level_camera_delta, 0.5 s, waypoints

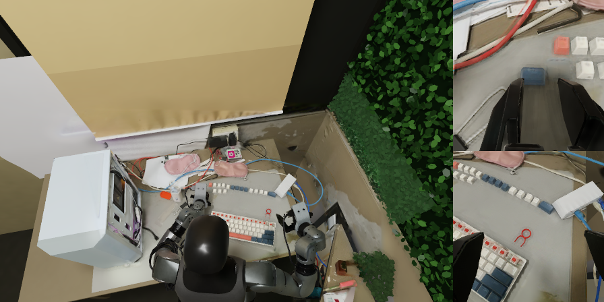R 245 950 308, -31 60 74, 93 5 35, 82. L -103 1111 452, 6 65 76, 100 1 -9, 29. Camera 1145, 0 85 52, 100 -1 0

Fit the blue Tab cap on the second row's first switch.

L492506502499503498499
